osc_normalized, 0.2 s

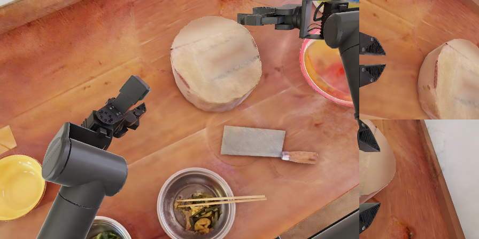R 656 -314 161, 69 53 -50, 32 -83 -45, 83. L 509 75 143, 45 -43 -78, -86 -46 -24, 16. Camera 178 85 893, 31 -12 -94, -37 -93 0

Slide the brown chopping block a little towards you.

[-0.001, -0.001, -0.006, 0.004, 0.001, -0.003, -0.54, -0.002, -0.001, -0.001, 0.000, 0.000, 0.000, 0.71]
